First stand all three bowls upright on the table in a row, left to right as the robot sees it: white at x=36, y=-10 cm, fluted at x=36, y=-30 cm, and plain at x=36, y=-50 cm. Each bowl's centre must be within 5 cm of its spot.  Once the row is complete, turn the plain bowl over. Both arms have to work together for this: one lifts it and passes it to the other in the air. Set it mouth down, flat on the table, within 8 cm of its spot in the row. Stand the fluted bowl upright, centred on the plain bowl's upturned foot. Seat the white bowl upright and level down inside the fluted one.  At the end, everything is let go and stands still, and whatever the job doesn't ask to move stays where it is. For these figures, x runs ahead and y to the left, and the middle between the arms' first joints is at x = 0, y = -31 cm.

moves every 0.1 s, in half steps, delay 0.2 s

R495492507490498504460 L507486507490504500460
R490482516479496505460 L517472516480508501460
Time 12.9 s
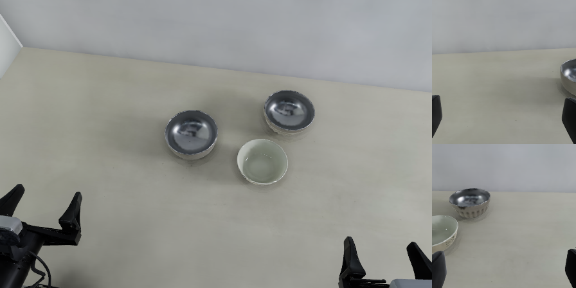C560 R570633276507524597600502492100 L423632299509522597599509489100

R483472533467492509460 L530456534470512501460
R477464548461490512470 L540448550464516500470
R472472565458490515484 L550454571460518500484
R470480578456490515495 L558464584460520500495
R466494591456488515500 L564482599460522500500
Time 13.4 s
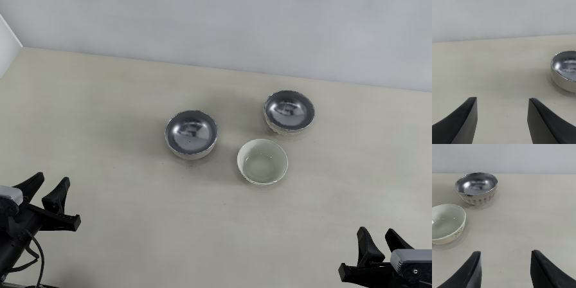C560 R567629281501543590600506496039 L428626305514539591598508481039

R463506597456488515500 L570498606457524499500
R460526606456488515500 L575518612459522498500
R459540610456488515500 L577532613461522498500
R455562611456488515500 L578552609463520498500
R453574611456488515500 L579564603465520497500
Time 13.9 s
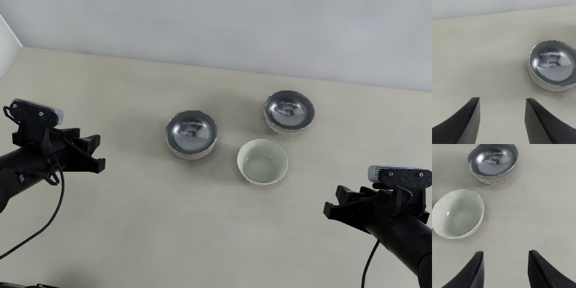C560 R560630300489569571599517499036 L441624326526564573594501466036

R451590601458488515500 L578576593467518495500
R450598595462490514500 L579584587469518495500
R457592574468492513500 L575594575471518497500
R463582559473494510500 L574598567473518496500
R477550534485494506500 L563588551477514496500
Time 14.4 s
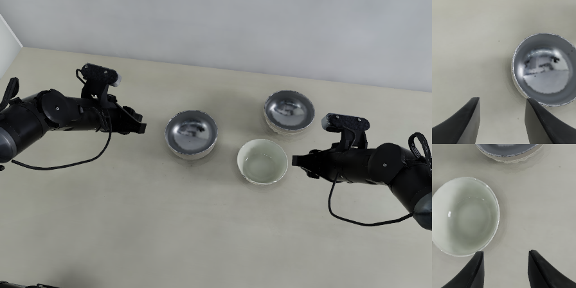C560 R551648322477587544596526499036 L455640347534579551589490456036

R486526516492496503500 L553574538481512495500
R493508507 L536544521487508496500
R495502505 L522520509493504497500
R497500505 L514504500
R496500503 L512500500
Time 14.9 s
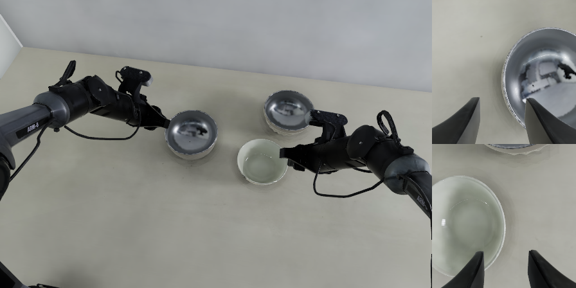C560 R547657327473589536596529499036 L464655356539585537585482451036

R496500503 L510500500
R496502503 L510500500
L510502498
L506502497
hold
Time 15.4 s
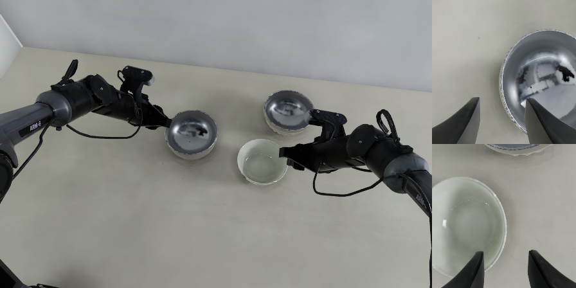C560 R547657328473589535596529499036 L465655356539584536585481451036

hold
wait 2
R497520507 L508518509
R492540513 L515536518
R489550520 L520548525
R491548522 L519546527
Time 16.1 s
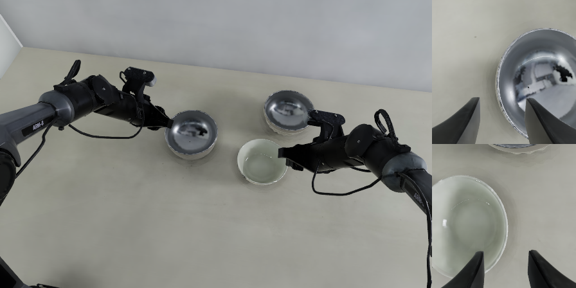C560 R546659328472590534595530499036 L466657356540585535585480451036

R493540519 L516536524
R497528517 L509522519
R498522514 L509516517
R498518514 L507514517
R498514514 L506514515
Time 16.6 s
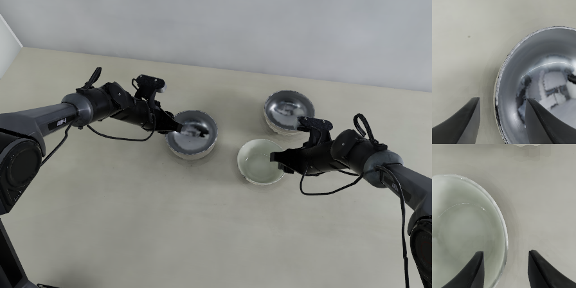C560 R544668331472590534595530499036 L470666360540585534585479451036

R498514512 L506514513
R498512512 L506512513
R500510510 L504508512
R500508510502502500491 L502508512504500501491
R500508510502502500491 L502506512504500501491
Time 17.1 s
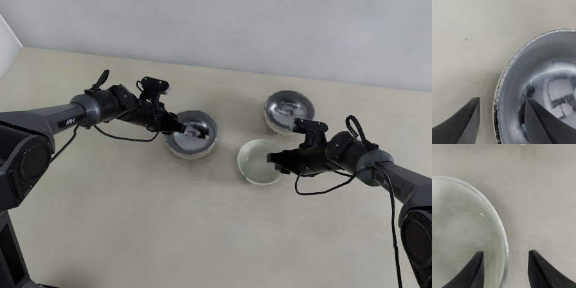C560 R543672332472590534595530499036 L472670361540585534585479451036

R502506510504502499468 L502504510504500501468
R503502508504502499472 L499500508504500501472
R503498506504502499488 L499498506504500501487
R505500503 L499496506504500501495
R505500503 L499496506504500501495
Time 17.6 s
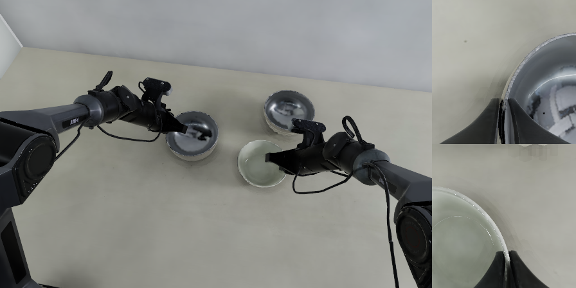C560 R542673333471590534595531499003 L472671362540585534585480451006

R505498503 L499498504504500501495
R504500501 L499498504
L497498505
hold
hold
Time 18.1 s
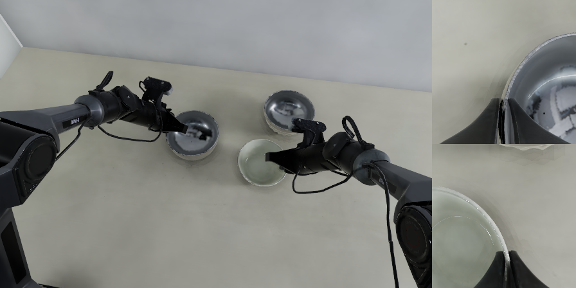C560 R542673334472589535595530499003 L472671362540585535584481450006

hold
L498474498500496500495
L497448496500492498495
R496472499 L495410493500488498495
R492444499 L496380488500486498495
R446442505 L468382487499480496495
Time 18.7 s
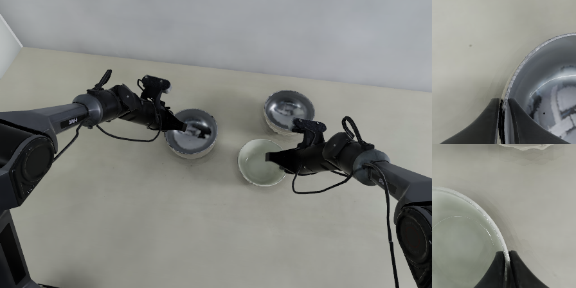C560 R542673333472589535595530499003 L471668363538585536586482452006

R399450512 L437396488500474498495
R364466514 L403434487498472498495
R357478515500498502497 L376468485498470500495
R359490515 L366492483496470501495
R360494514 L366498483496472501495
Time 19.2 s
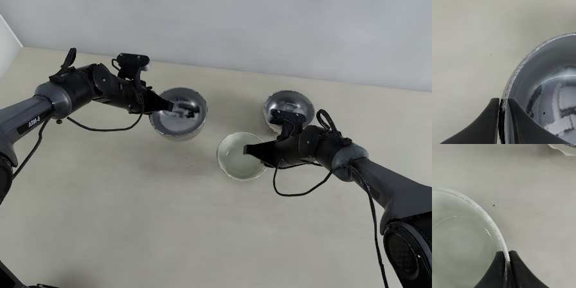C560 R526666334472589535595530499003 L461649361534584543592481465006

R362492514 L368494487500472498495
R362490514500500502497 L371490488502472498495
R362488514 L372488488502472498495
R363488516 L372490488502472498495
R375498514 L374490486502472498495
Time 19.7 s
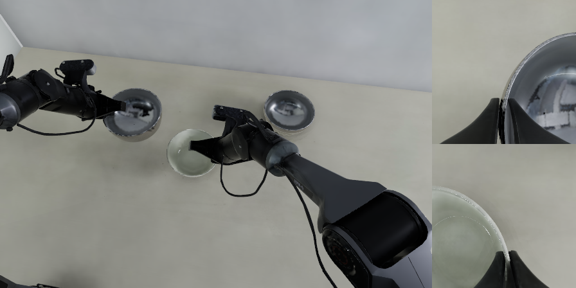C560 R496666337471589535595531500003 L433650358524585546597481484006

R386506510 L378492483502472498495
R424516508 L402492483502478498495
R459520507 L423492484500482498495
R485520508 L458492489500490498495
R498518511 L485492492499496496495
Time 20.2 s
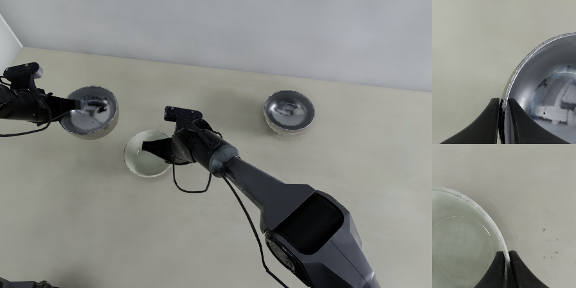C560 R472669338471589534595531500003 L407649357514585551598482503006

R498512511 L501490494
R496506513 L503490495
R498500511 L503492495
R499500508 L504490497
R501500506 L502490498
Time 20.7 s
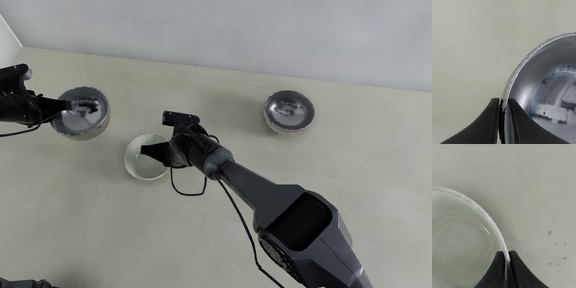C560 R471673338471590534595531500003 L404649356513585551598482505006

R501500506 L502492498
R501500506 L500494500
R501500506
R501500506
R501500504
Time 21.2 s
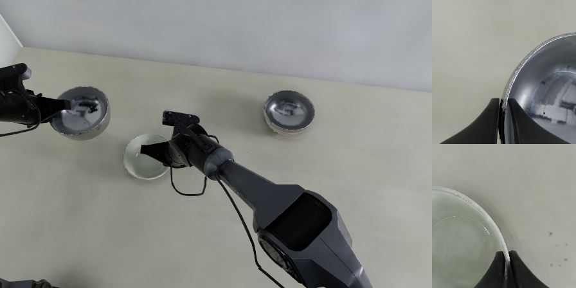C560 R471673338471589534595531499003 L404648355514585551598481505006

hold
hold
hold
R500500500500500500523
R502500500498500500523
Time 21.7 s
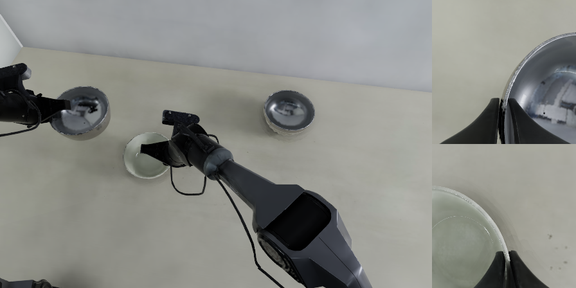C560 R471673339471589535595531500003 L404648355514585551598481505006

R502498498498500500515
R502494498
R508470489 L528500496500502500495
R517448479 L555502491500504500495
R535418466500502500500 L594504483498510500495
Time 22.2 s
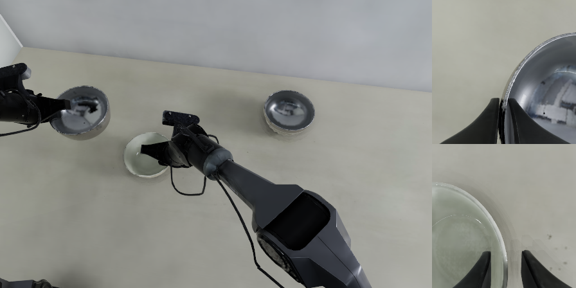C560 R471673339472589535595530500025 L405648356514585552598481505006

R548394460500504500500 L620510475496514503495
R583414464500514500511 L629512471496516503495
R613442474498524500511 L631510471498514502495
R637476484498532500505 L631508471498514502495
R642492491500534500500 L631508473500514502495
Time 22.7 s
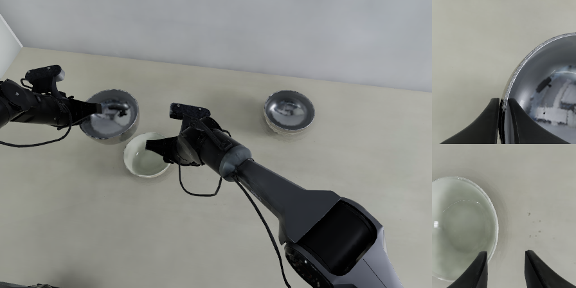C560 R480658332473589536595530497033 L426647352519585549598480498006

R641496494502534502500 L629506473500514502495
R639494494502534502500 L629506473500516502495
R639494494503536504500 L629506473500516502495
R639494494502536502500 L632502477502516502495
R639494494502534502500 L635504480502516502495
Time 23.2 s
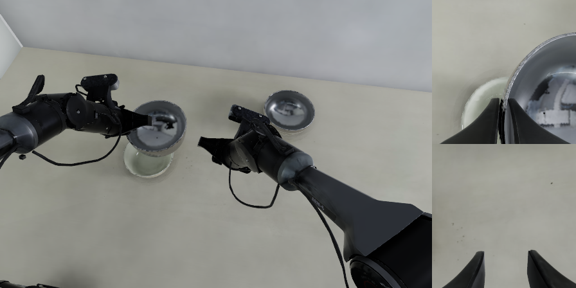C560 R510657330483590540592529473035 L454647346524586545597479488006

R638496492502534502500 L635506480503516504495
R640496490502534502500 L635506480503516504495
R640496490502534502500 L634508477501516504495
R638496490502534500500 L632508477500516502495
R638496488502534500500 L632508475500516502495
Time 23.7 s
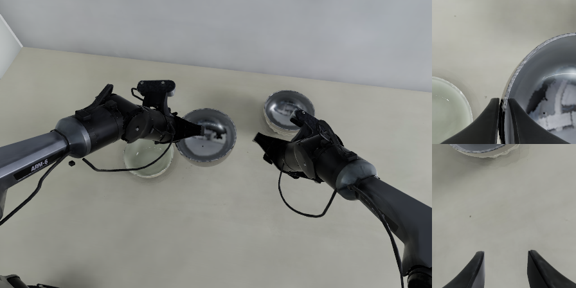C560 R539657329493590543582530451035 L482646341529585543595479477006

R638496488502534500500 L634508475501516504495
R638496486502532500500 L634506475501516504495
R638496486502532500500 L634506475501516504495
R636496486502532502500 L632508475501516504495
R633496485502534502500 L632508475501518504495
